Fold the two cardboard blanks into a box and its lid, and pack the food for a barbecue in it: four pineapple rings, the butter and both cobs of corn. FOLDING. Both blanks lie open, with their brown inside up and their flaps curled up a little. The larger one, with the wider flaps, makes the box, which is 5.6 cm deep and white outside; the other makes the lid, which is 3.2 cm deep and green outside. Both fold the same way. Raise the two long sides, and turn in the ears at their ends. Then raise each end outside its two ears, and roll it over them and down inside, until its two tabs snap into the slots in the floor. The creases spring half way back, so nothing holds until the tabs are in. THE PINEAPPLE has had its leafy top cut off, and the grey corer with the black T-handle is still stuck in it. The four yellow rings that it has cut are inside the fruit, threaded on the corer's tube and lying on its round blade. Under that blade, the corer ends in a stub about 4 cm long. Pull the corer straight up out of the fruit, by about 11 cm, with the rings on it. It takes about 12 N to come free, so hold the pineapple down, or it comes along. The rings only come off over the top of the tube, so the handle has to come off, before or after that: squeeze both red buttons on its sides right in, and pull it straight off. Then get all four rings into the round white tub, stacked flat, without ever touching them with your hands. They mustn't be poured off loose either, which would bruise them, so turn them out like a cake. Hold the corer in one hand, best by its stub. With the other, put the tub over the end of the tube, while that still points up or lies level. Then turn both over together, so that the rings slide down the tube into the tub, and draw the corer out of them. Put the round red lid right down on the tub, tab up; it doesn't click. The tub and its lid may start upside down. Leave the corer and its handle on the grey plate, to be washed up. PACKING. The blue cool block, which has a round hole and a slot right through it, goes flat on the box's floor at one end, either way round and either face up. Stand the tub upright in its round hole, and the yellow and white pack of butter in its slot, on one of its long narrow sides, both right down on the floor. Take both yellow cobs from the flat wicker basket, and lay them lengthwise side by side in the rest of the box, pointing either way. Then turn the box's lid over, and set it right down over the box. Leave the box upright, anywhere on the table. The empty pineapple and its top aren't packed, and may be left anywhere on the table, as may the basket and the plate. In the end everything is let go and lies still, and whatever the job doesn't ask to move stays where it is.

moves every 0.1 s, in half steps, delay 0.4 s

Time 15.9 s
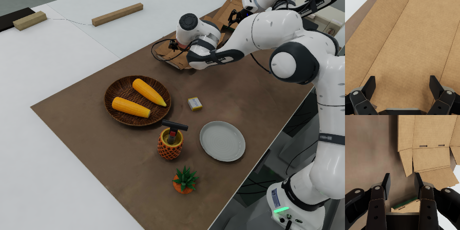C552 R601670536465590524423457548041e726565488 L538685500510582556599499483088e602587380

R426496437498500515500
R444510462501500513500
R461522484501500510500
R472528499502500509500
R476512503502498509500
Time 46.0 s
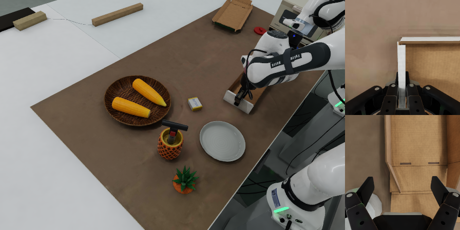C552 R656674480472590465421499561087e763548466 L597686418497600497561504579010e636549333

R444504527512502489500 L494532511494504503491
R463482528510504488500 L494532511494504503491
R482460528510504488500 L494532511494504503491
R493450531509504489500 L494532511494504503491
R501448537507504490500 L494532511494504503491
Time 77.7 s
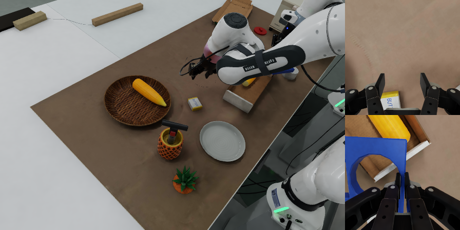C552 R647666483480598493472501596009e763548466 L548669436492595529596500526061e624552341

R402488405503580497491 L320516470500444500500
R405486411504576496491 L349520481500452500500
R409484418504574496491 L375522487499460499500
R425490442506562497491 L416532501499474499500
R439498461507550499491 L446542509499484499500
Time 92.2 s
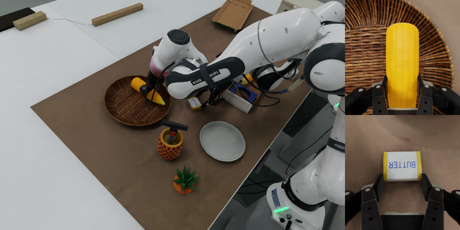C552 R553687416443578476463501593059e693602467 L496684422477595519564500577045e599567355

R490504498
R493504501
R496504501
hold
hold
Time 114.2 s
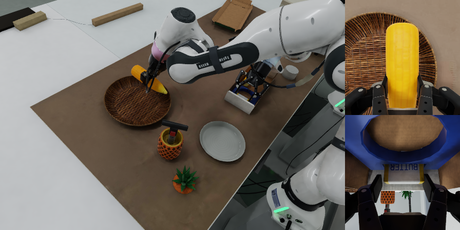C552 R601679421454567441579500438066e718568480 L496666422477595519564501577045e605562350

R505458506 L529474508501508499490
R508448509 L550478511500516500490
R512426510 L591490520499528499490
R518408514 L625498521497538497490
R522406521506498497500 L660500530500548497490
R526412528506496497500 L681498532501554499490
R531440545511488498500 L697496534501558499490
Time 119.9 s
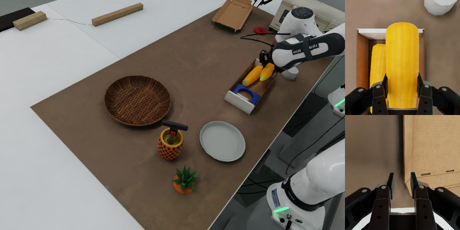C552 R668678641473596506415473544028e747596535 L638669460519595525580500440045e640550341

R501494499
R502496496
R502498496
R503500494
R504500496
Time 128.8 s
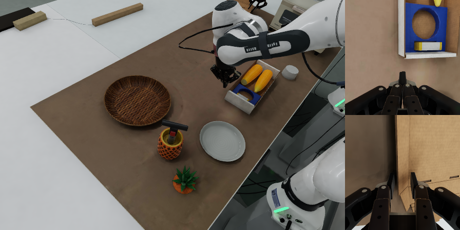C552 R664687644472596507415471543028e743605537 L578666425531595498575474440000e626551340

R496502501499500501471
R488500505499500501472
R480498510499500501487
R484508506499500501494
R484514509
R485514511
R485512511
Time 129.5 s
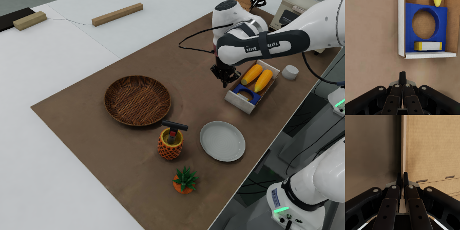C552 R663685644471596507414471543005e743605537 L578666425531595498575474440000e626551340

R484490509
R484470506
R480466493
R480466478500502500496
R471472445499506499496
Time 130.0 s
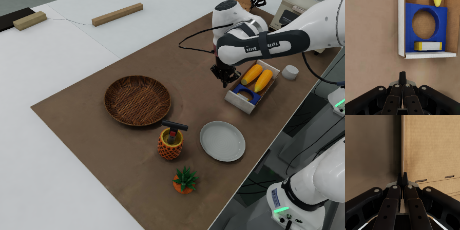C552 R663685644472596506414472543004e743605537 L578666425531595498575474440000e626551340

R467476414497506497496
R460478377497508497496
R457480349499510496496
R459480326497512494496
R463482312499512493496
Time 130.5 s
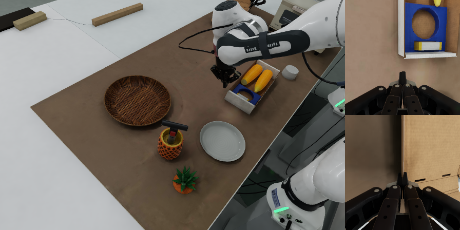C552 R660682641472596506414472543004e742602535 L579666424531595498575474440000e626551340

R469482306499512493496
R473482305500512492496
R479484308500512492496
R481484311500512492496
R484486314500510492496
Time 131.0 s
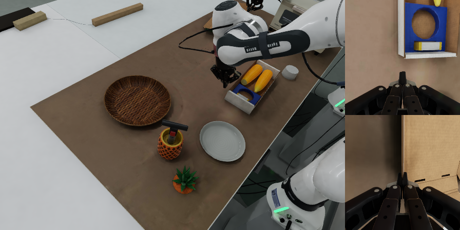C552 R648680615474597504416476548004e742585526 L579666424531595498575474440000e626551340

R487488317500510492496
R488490318500508492496
R489490320500508492496
R492492320499508490496
R494492321499508490496
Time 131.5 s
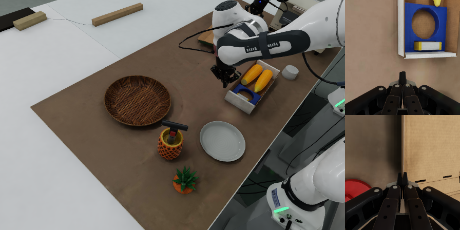C552 R640679579481598501417483553004e740570511 L579666424531595498575474440000e626551340

R495494323499506490496
R496494321498506489496
R499494324498506489496
R499494327498506489496
R500492349496504490496
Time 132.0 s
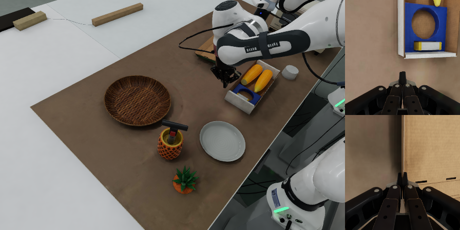C552 R636680544488599497418491557004e739562498 L579666424531595498575474440000e626551340

R500492367498504491496
R501500407497504494496
R500508435
R502520463 L513512523500498500500
R499528482 L526522546500496500500
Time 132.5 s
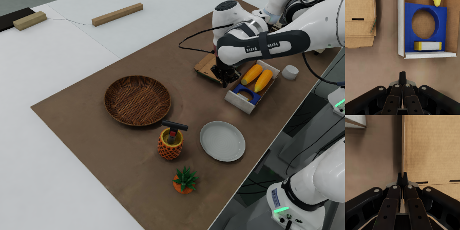C552 R634681514495600494419499559004e739558488 L579666424531595498575474440000e626551340

R496522490 L533540559
R490516495 L533554565500494497500
R487520498 L522564550500494497500
R486526499 L510570537500494497500
R484534501 L500552527500494497500
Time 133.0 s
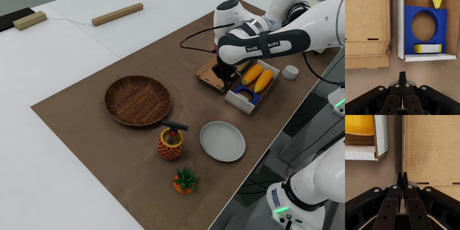C552 R636683502499600493420503560004e738557485 L580667426530595498576475440000e626552341

R484542501 L499532520502494496500
R485542498 L501516518503494497500
R486542499 L501506518503496497500
R486542499 L501504518
R487542498 L501504518
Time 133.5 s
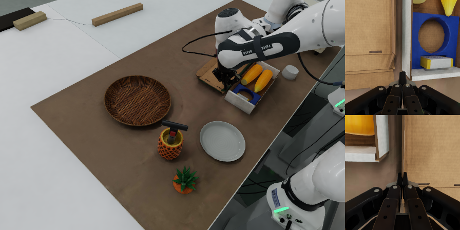C552 R636685501499600493420504560004e737558486 L584676431530595497576474440000e623554346

R487542498 L499504517
R487542498 L498504513
R487542498 L498504510
R487542498 L497504506
R487542498 L497502503
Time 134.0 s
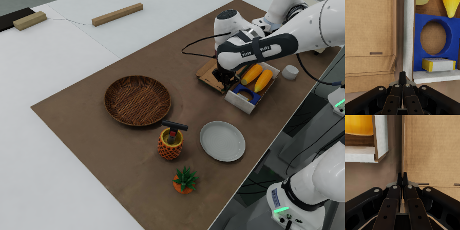C552 R636685501499600493420503560004e737558485 L584677432531595498577474441000e623554347

R487542498
R487542498
R487542498
R487542498
R487542498
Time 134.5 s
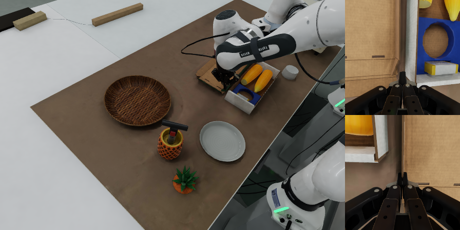C552 R636685501499600493420503560004e737558485 L584678434531595498577474441000e622555348

R487542498
R487542498
R487542498
R487542498
R487542498
R487542498
R487542498
R487542498
R487542498
R487542498
R487542498
R487542498 L511506498
R487542498 L524514497500502500500
R487542498 L521532497
R487542498 L517548498
R487542498 L498544510
R487542498 L485536522
R487542498 L473524536
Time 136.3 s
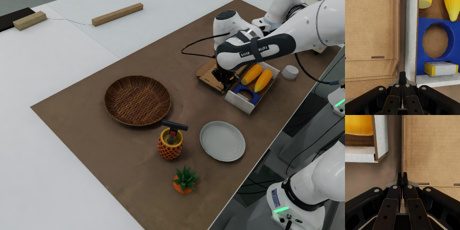C552 R636685501499600493420503560004e737558485 L585678434531595498576473441000e622555349

R487542498 L464512549
R487542498 L467484544506500497500
R487542498 L473462530510498493500
R487542498 L476452524512498489500
R487542498 L478452523512498486500
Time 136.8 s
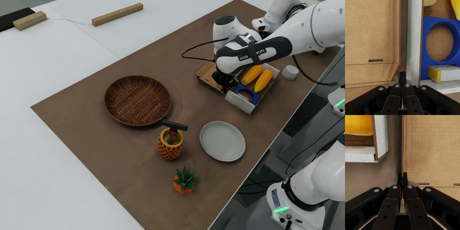C552 R636685501499600493420503560004e737558485 L586683434531595497576473441000e621556351

R487542498 L470466538512498484514
R487542498 L464480555511498482509
R487542498 L447496587514496477519
R487542498 L433508613515496472508
R487542498 L419518634518494467522
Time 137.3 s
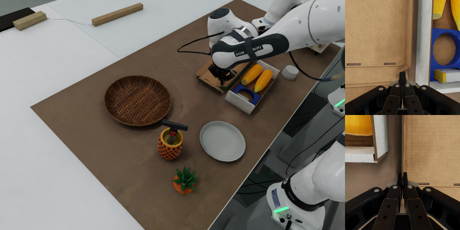C552 R636685502499600494421503561004e737558485 L581677441534594504577474442000e618557352

R487542498 L413522645519494464512
R487542498 L421526632517496468517
R487542498 L428526617514498471506
R487542498 L444534587508500476506
R487542498 L455538563504500480500
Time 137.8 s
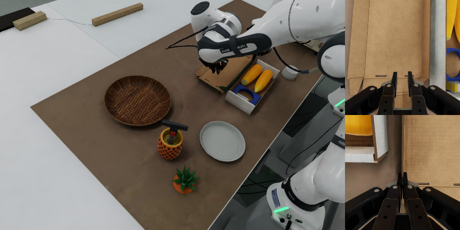C552 R636685502499600494421503561004e737558485 L573673456546588514577469444026e610564359

R487542498 L467530541502498485500
R487542498 L476518527502498490500
R487542498 L484508518502498493500
R487542498 L488500511502498493500
R487542498 L490498507502498493500
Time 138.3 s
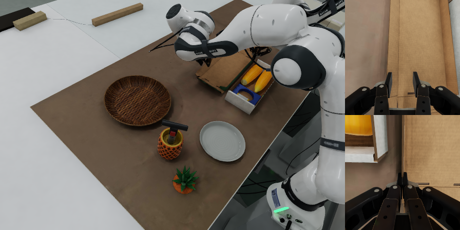C552 R636685502499600494420503561004e737558485 L564678471557580519573462444038e596581370

R487542498 L490500504502498496500
R487542498 L491504502
R487542498 L493506501
R487542498 L499504501
R487542498
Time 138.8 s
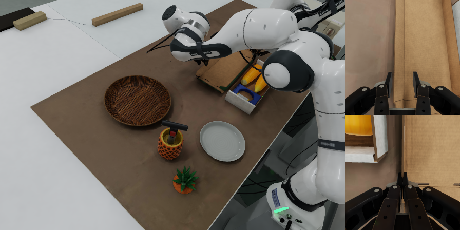C552 R636685502499600494420503561004e737558485 L562679474559579520572460444038e594586372

R487542498
R487542498
R487542498
R487542498 L499500496
R487542498 L499500496
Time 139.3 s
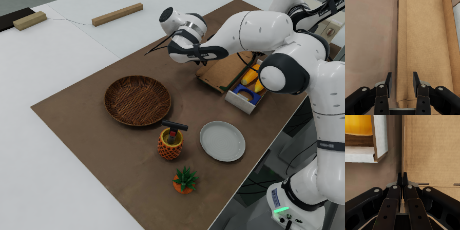C552 R636685502499600494420503561004e737558485 L561680474560577521572459444038e592587372

R487542498 L499500496
R487542498 L499500496
R487542498 L499500496
R487542498
R487542498
R487542498
R487542498 L501510499
R487542498 L501522499
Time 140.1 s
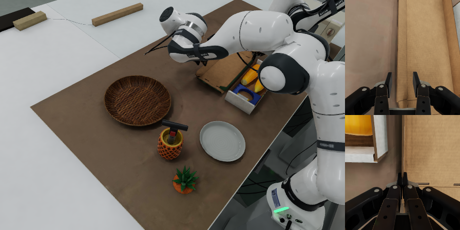C552 R636685502499600494420503561004e737558485 L561680474560578521572459444038e592587372

R487542498 L501532499
R487542498 L501540499
R487542498 L503542500
R487542498 L501542501
R487542498 L504532499500500497500
R487542498 L510522496499500496500
R487542498 L513514493496500493500
R487542498 L516506491495500491500
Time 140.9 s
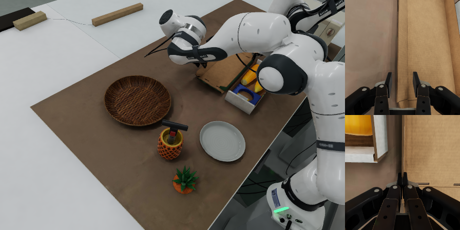C552 R636685502499600494420503561004e737558485 L562683473560577519572458444038e592588372

R487542498 L517502489493500490500
R487542498 L517502489492500488500
R487542498 L512502495496500490500
R487542498 L507504499499500493500
R487542498 L503504503
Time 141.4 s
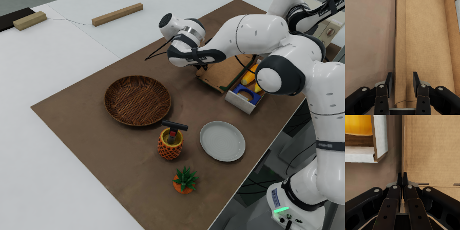C552 R636685502499600494420503561004e737558485 L564685472563576517570454445038e591590373

R487542498 L503504506
R487542498 L501502507500500494462
R487542498 L500502508500500494462
R487542498 L498502510502500496464
R487542498 L500500508502500496479
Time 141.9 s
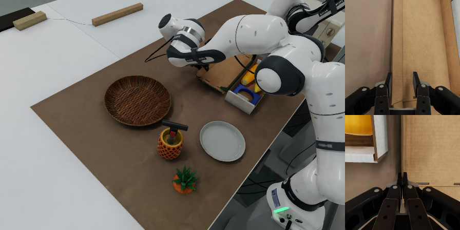C552 R636685502499600494420503560004e737558485 L565685470565575515569451447038e591590373

R489542497 L502500509500500497493
R489542497 L501500507501502499494
R489542497 L503500506512502510494
R489542497 L504500504522502524495
R489542497 L507500502531502537495
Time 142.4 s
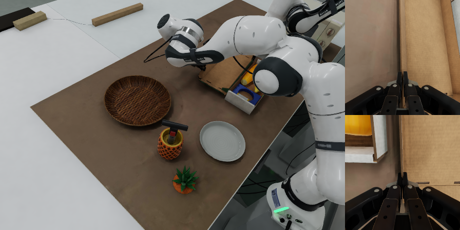C552 R636685502499600494420503560004e737558485 L564685470565574515569450448006e590591373

R490542495 L513498493536500543495
R490542495 L518500484538500547495
R492542494 L519502477538498547495
R492542494 L521504473538498547495
R492542494 L522506471538498547495
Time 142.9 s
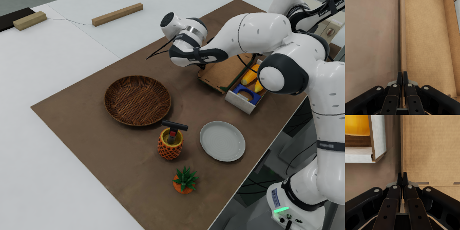C552 R635685502498600494421502561004e737558485 L564684473559578520572460443006e593586371

R492542494 L521508473527498535495
R492542494 L517510474516498523495
R492542494 L515510475508498512495
R492540494 L514512479503500506495
R492540494 L512512481
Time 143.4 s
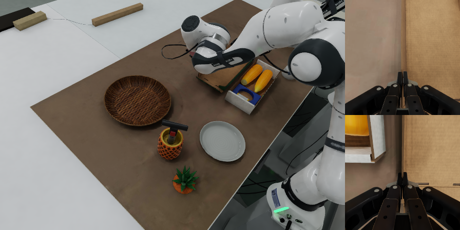C552 R635685502498600494421502561004e737558486 L565683473537584539578494438006e603571364

R492542494 L511512482
R492542494 L511512482
R492540494 L509512483
R492540494 L506512486
R492540494 L505512490
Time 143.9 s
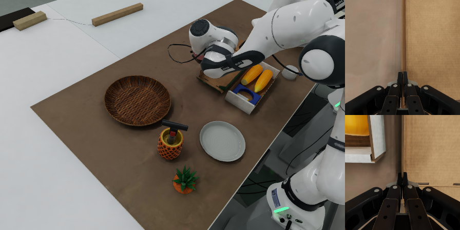C552 R635685502498600494421502561004e737558486 L565682472531585543579502438005e606567361

R492540494 L502512493
R492540494 L500512494
R492540494 L500512494
R492540494 L500512494
R493528495 L500506494
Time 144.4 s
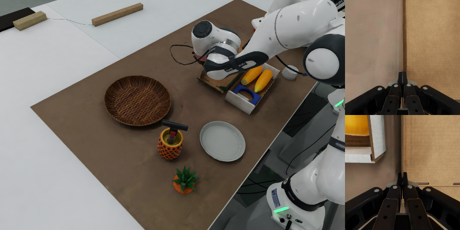C552 R635685502498600494421502561004e737558485 L567682470530585543579503438003e607566360

R496516498 L500502497
R497504500 L500496497
R499492501 L499490499
R509492483 L508490482
R518492467499502501496 L517488468
R524492461 L521490464
R526494460 L521490467500502500497
R524494467 L520492474
R521496473 L518492481
R514498482 L509502489
R508500488 L504512496
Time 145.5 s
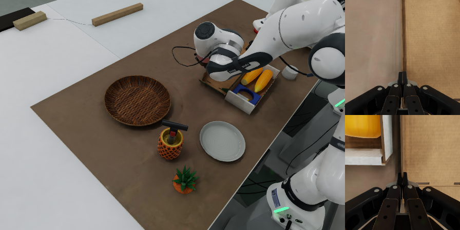C552 R637685500499600493421503561004e738557484 L569682467531585542579503438003e609564358

R503502492 L500522500
R502506493 L497532500
R502506493500500503520 L497532500
R502506493500500503520 L497532500
R502506493500500503520 L497532500
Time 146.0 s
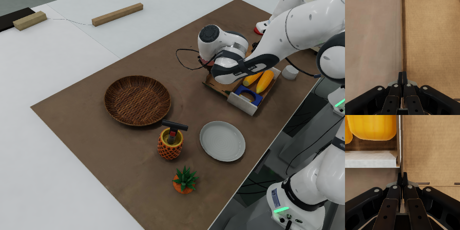C552 R640685496499600493421503561004e740555481 L572682464530585543578503438003e611562356

R497500494500500506509 L497532500
R492472497500502506500 L497532500
R490446498 L497532500
R500434503500500506500 L497532500
R511432506 L497532500
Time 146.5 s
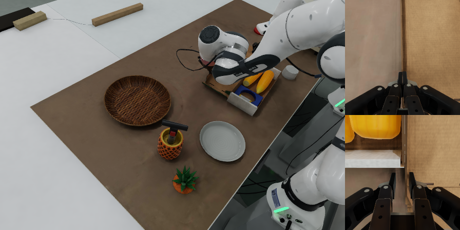C552 R642686495500600493421504561023e741555481 L572682464530585543578504438003e612561356

R532452517495498507484 L497532500
R551474526491498511484 L497532500
R561492531490498509477 L497532500
R559500535492498512491 L497532500
R539500524495498510492 L497532500
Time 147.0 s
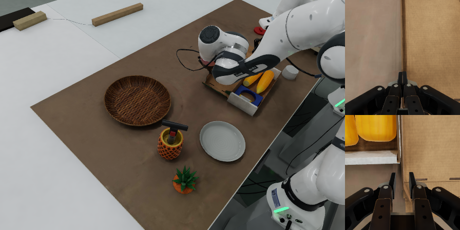C552 R641679496496600492422502563023e744553478 L572682464530585543578504438003e612561356

R522496515500496508500 L497532500
R508494506501496504500 L497532500
R501492501 L497532500
R499492501 L497532500
R499492501 L497532500
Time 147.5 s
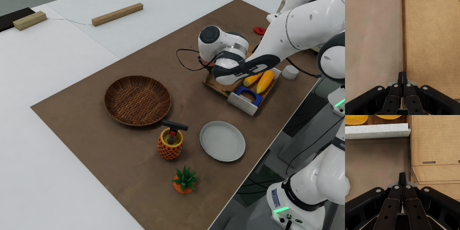C552 R649679501491599486423502563000e749551474 L572682464530585543578504438003e612561356

R499494501 L497532500
R500496500 L497532500
L497532500
L497532500
L497532500
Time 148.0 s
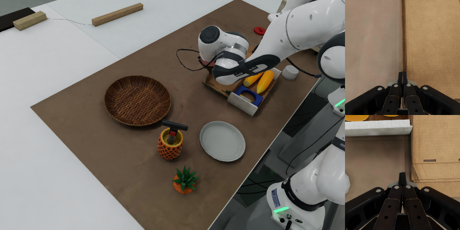C552 R650678501490598486422501562000e750551473 L572682464530585543578504438003e612561356

L497532500
L497532500
R500520503 L497532500
R501540507500496500500 L497532500
R495544513500498500500 L497532500
R488542516500500500500 L497532500
R469528526499508499500 L497532500
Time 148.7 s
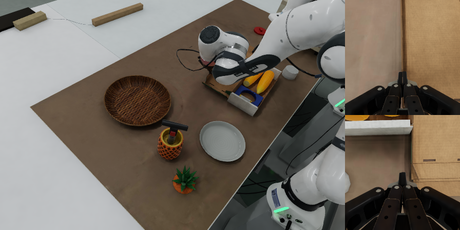C552 R650678501490599486421500562000e751550473 L572682464530585543578504438003e612561356

R453516532499514499500 L497532500
R441510533500520497500 L497532500
R435510533500524497500 L497532500
R451492523500534497500 L497532500
R465472515499542496500 L497532500
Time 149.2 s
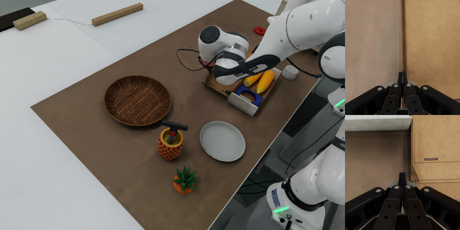C552 R650682503488598487422499563000e749551475 L572682464530585544578504438003e612561356

R471468516500546494500 L497532500
R474468519502544493500 L497532500
R465478530502550490500 L497532500
R453486540501554486500 L497532500
R438496551499562484500 L497532500
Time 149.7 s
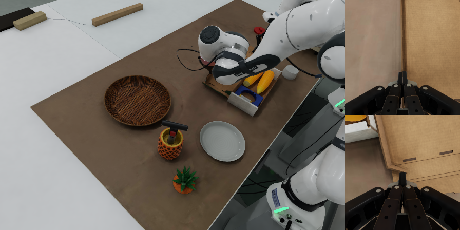C552 R643681507486598488433499574000e746553479 L572682464530585544578504438003e612561356

R425506558499566484500 L497532500
R417514563498570483500 L497532500
R412520564499572482500 L497532500
R409522567499572482500 L497532500
R409522570499572482500 L497532500
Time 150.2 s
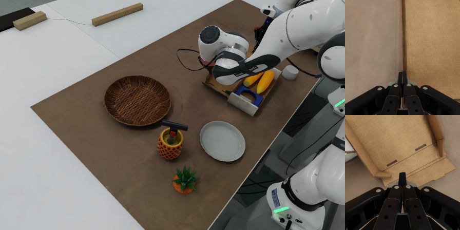C552 R636674512485599495462499593000e744554480 L572682464530585544578504438003e612561356

R416524566502568482500 L497532500
R422526563502566482500 L497532500
R443538550504558483500 L497532500
R459552538502554485500 L497532500
R476564527503550486500 L497532500
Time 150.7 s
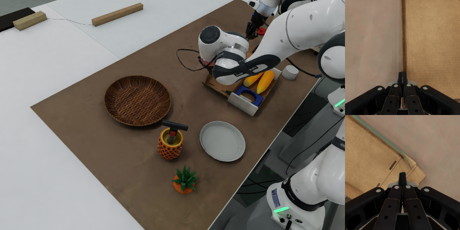C552 R622673522490599498505503600000e734560488 L572682464530585544578504438003e612561356

R488572522503548486500 L497532500
R495554518505534487500 L497532500
R499536514506522489500 L497532500
R514518503506516492500 L497532500
R529510493506514492500 L497532500
